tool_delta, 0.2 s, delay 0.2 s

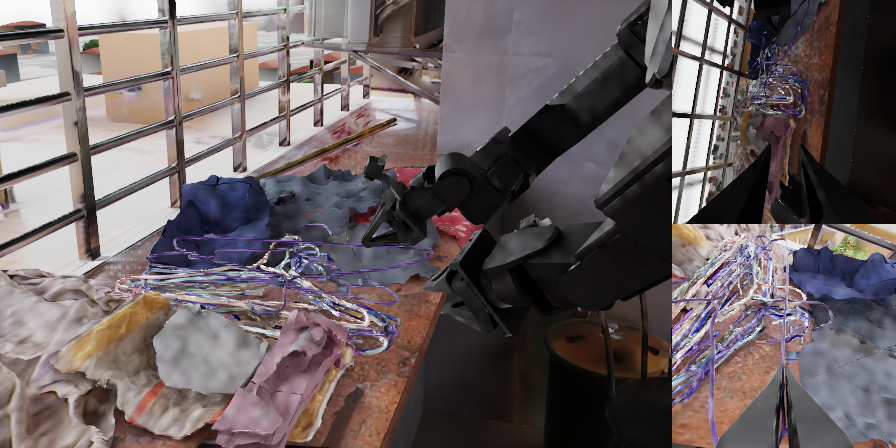R 52 387 1057, -73 65 19, 10 -17 98, 4. L 122 344 752, -57 49 66, 61 79 -6, 33. Camera 492, 0 32 95, 100 0 0

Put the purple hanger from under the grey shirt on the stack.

R501503501500498501496 L498501499499500501501
